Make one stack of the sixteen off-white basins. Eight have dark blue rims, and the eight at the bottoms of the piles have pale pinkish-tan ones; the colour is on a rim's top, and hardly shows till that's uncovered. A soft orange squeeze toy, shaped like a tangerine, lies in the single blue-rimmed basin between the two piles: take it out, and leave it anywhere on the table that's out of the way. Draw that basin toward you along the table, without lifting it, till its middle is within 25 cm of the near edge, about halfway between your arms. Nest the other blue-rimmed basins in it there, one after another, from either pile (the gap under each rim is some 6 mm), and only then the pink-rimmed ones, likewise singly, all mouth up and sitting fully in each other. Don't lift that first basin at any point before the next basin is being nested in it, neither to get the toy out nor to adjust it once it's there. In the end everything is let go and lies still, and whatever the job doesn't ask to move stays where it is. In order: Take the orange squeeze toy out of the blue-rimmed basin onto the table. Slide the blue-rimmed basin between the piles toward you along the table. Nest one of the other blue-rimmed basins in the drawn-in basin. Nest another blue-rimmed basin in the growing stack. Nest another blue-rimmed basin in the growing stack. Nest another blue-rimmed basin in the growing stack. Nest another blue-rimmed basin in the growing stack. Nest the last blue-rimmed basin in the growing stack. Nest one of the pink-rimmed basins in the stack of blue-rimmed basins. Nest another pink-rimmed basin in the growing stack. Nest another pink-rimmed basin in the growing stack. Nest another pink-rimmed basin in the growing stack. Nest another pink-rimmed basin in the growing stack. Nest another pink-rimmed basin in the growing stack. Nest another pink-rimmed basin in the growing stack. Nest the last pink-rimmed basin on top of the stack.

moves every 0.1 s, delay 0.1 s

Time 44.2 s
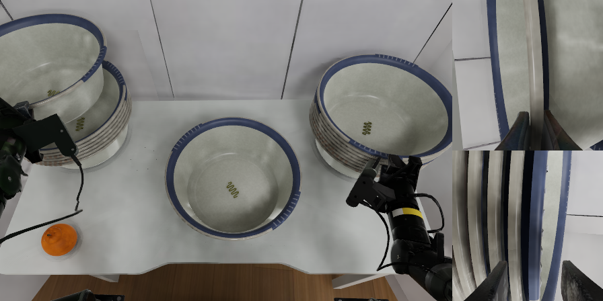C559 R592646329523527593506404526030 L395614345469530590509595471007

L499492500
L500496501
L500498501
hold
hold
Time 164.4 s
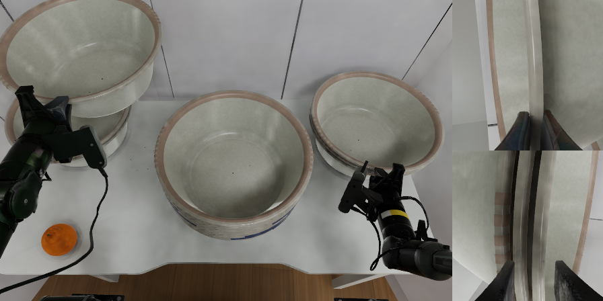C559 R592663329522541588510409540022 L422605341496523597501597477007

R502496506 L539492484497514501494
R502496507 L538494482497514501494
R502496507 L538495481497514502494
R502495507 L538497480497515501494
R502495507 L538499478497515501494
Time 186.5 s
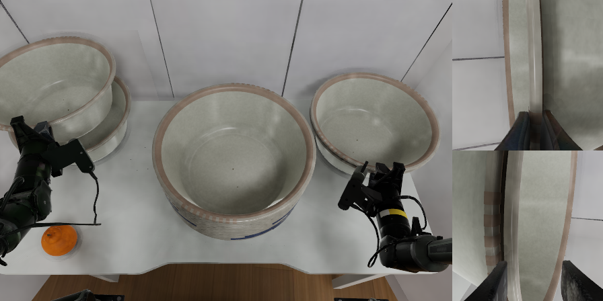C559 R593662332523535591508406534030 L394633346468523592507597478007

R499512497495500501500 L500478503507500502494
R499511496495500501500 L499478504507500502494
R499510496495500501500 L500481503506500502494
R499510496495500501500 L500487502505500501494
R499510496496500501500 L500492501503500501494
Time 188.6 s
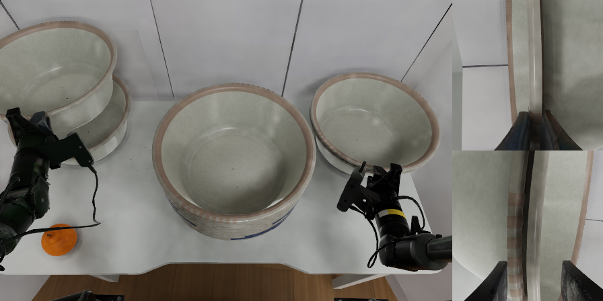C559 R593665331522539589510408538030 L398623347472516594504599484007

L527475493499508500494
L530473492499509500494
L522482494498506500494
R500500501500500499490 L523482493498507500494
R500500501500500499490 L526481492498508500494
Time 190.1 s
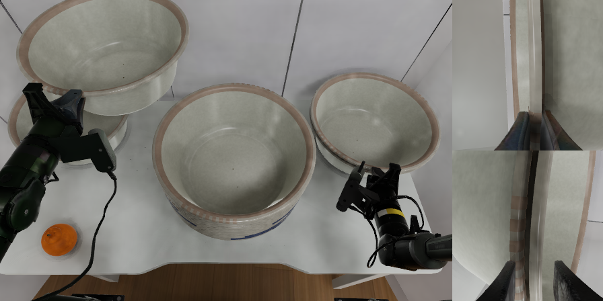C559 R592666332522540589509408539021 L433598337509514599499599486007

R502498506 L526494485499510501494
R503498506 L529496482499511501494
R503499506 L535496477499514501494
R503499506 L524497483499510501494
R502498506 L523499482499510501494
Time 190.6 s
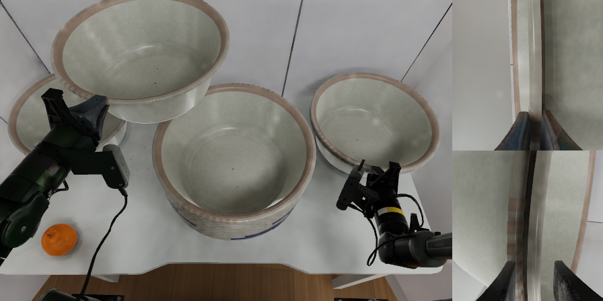C559 R592666332522540589509408539021 L447595331526514596497599486007

R502497506 L526500478499512501494
R503497505 L531501474499515502494
R503497505 L532503471499516502494
R503497505 L531504469499516501494
R502496505 L529506469498516501494
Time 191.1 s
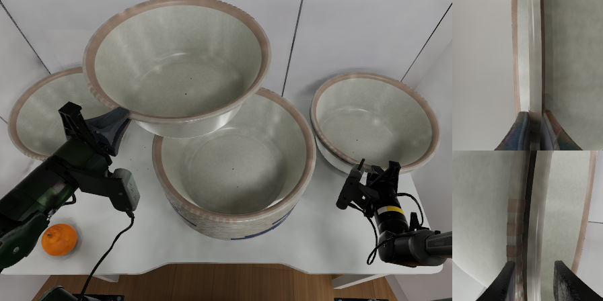C559 R593666333522540589509408539021 L459593321544513589494599489007

R502496504 L527511467498516501494
R501497503 L525515466498516502494
R501497502 L523518467498515502494
R501497502 L517529475498511502494
R501496502 L511539482498508502494
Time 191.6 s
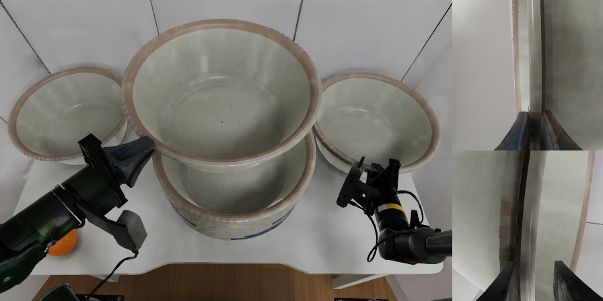C559 R593665334522540589509408539021 L472596306565513575491599490007

R501496502 L507544487498505502494
R501496502 L504545493
R501496502 L501543496
R501496503 L500539499
R501496503 L500533499
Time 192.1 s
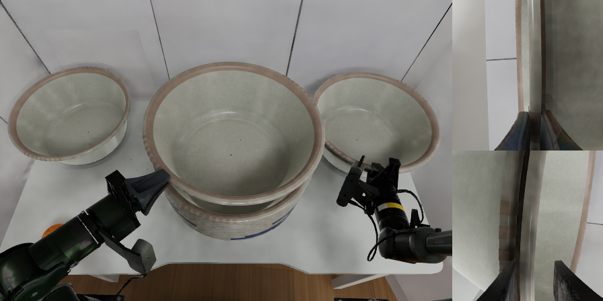C559 R593665334522541589509409540021 L473614303568516572489599488007

R502497503 L500527500
R502497503 L500522500
R501497503 L500517500
R501498502 L500515500
R501498502 L500515501
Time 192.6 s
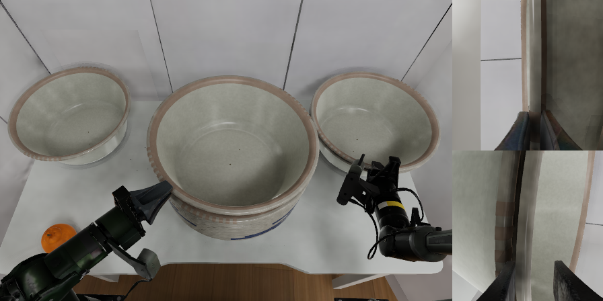C559 R593665335522540589509409540021 L473622302568513572491599490007

R501497502 L500515501
R501497503 L500516501
R501498503 L500517501
R501498503 L499518501
R501497503 L499517501
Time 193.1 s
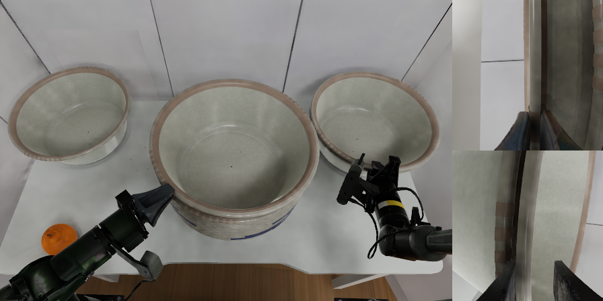C559 R593665335522541589509409540021 L473624302569511572493599492007

R501497502 L499515501498499502494
R501497502 L499513501498499503494
R501497502 L499512501498499503494
R501498502 L499512500497499503494
R501498502 L499512500497500503494
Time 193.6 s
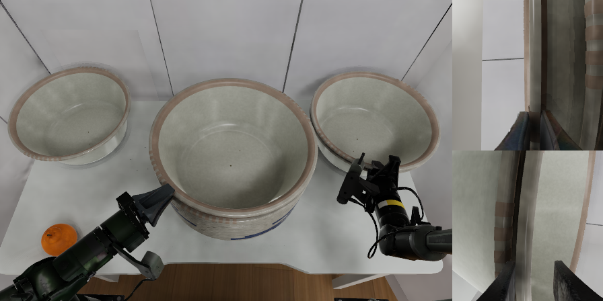C559 R593665336522541589509409540021 L473626302568510572493600493007

R501498501 L499511500497500503494
R501498501 L500510500497500502494
L500510499497500502494
L500509499497500502494
L499509500498500502494
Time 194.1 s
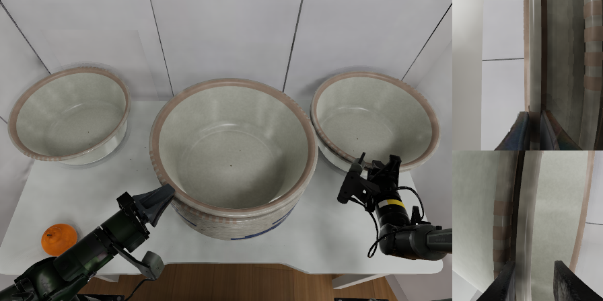C559 R594665336522540589509408539021 L473626302568510572493600494007

L499508500497500502494
L500507500497500502494
L500506499
L500505499
L500503500
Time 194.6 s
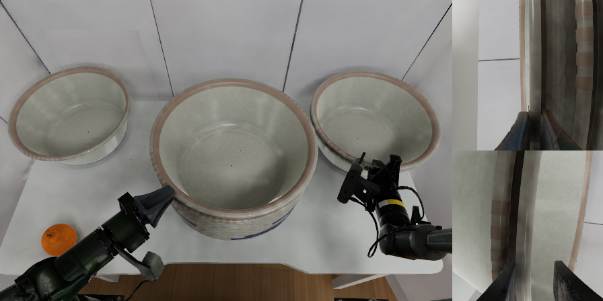C559 R594664336522540589509408539021 L473627302568512572491599492007

hold
hold
hold
hold
hold
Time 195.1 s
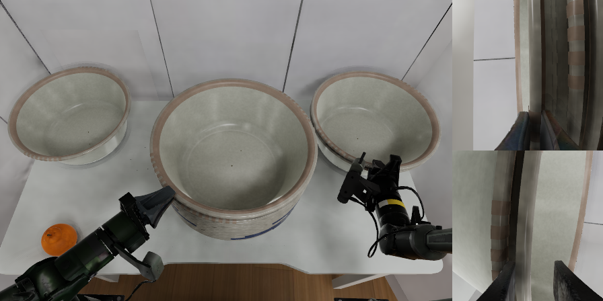C559 R594664336522540589509408539021 L473628302568513572491599491007

L500499500501500500514
L500499500501500500514
L499499499501500499510
L499496498
L490495492502499499506
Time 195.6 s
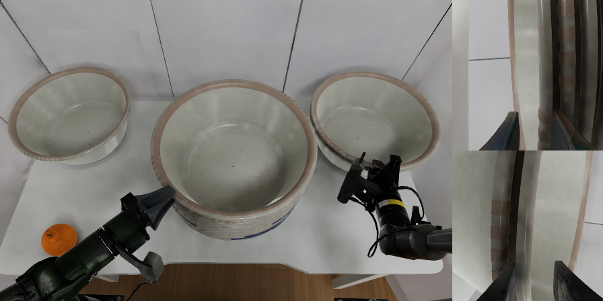C559 R594664336522540589509408539021 L473629302568515572490599489020

L481494486502499499505
L476507498499493502500
L475519513496488504500
L480519517497489504500
L480520519497488503500
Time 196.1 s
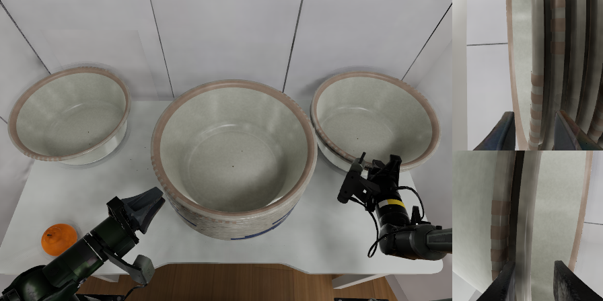C559 R594664336522540589509408539021 L466631302562517577490599487025

L477521523497487503500
L477519523497486502500
L476519523497486502500
L474520523497486502500
L474519522498486502500
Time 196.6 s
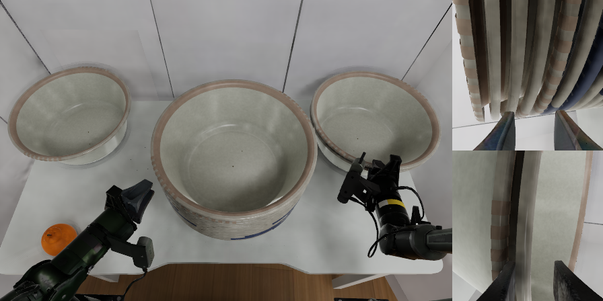C559 R594664336522540589509408539021 L456641312543527586489596476025

L472518521498486501500
L470518521498486502500
L470517520498486501500
L469516519499487501500
L467516518499486501500
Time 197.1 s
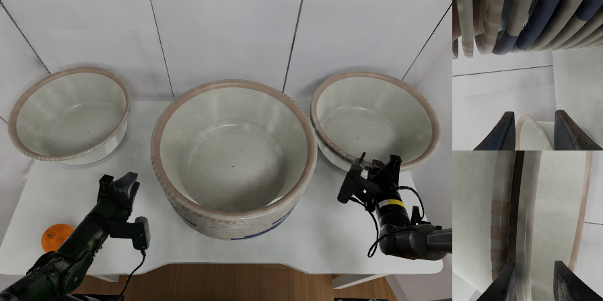C559 R594664336522540589509408539021 L445650320525533591492595468025

L471513515500488501500
L470513514500488501500
L465514515500486501500
L467512513501487500500
L466510512502487500500
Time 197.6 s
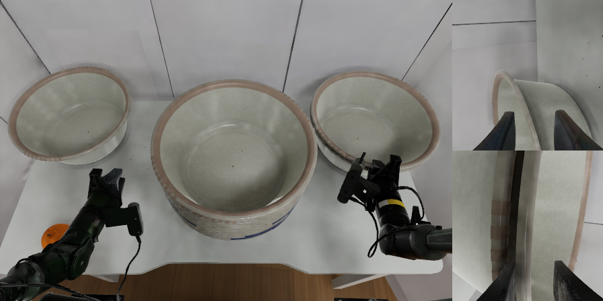C559 R594664336522540589509408539021 L432658327507538592497593463025

L463509511502486500500
L466508509502488500500
R499500500500500500480 L464508509502487500500
R500500500500500500480 L461508509502487500500
R499500500500500500494 L465505509503488500500
